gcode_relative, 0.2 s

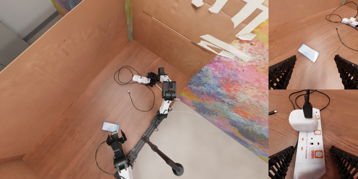R 314 -475 28, 65 27 -71, 40 -92 1, 93. L 227 108 194, 67 -40 -63, -51 -86 0, 97. Camera 137 -11 1314, 17 -23 -96, -79 -61 1

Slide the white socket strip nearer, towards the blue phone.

T1 G91 G1 X0.5 Y0.7 Z0.0 A0.1 B0.1 C0.0 S91.8
